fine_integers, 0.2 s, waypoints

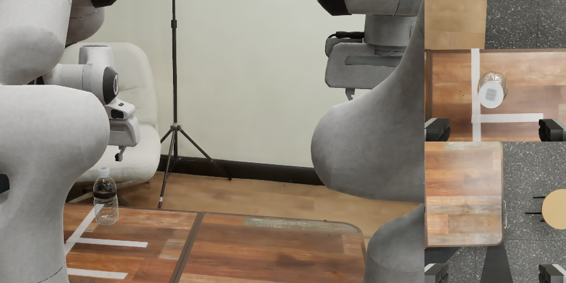R 323 -248 448, -4 1 -100, -2 -100 -1, 78. L 646 391 202, 1 2 -100, 0 -100 -2, 78. Camera -571 -105 694, 93 16 -33, 17 -99 0
32338,-24751,44773,-31334,253,604,7793,64580,39054,20187,-31251,-8,-91,7752

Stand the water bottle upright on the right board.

32337,-24751,44772,-31334,253,604,7793,65425,39336,18856,-31484,54,135,7752
